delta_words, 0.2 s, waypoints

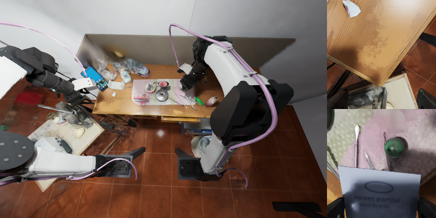R 143 466 297, -9 100 3, 75 5 65, 66. L -394 432 206, 11 99 5, 51 -1 -86, 62. Camera 579, 0 95 31, 100 0 0

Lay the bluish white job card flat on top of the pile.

R left 32 up 24 near 5 tipaway 4 ccw 1 close 4 L right 3 down 4 away 4 cw 1 tipright 1 open 1
